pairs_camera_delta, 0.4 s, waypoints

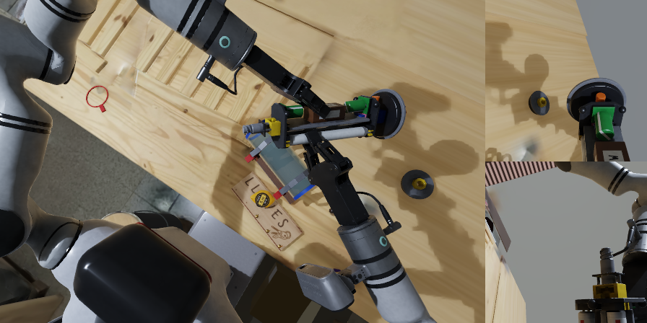R 106 -31 381, -42 -89 17, 17 -26 -95, 15. L 109 -85 379, 80 43 42, 25 39 -89, 30. Camera 763, -10 -20 -97

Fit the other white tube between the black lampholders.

R: position x=+1 y=+2 z=+1 rotation rx=+10.3 ry=-2.2 rz=+3.0 grip=-15 | L: position x=+0 y=+1 z=+0 rotation rx=+0.0 ry=+0.0 rz=+0.2 grip=-30
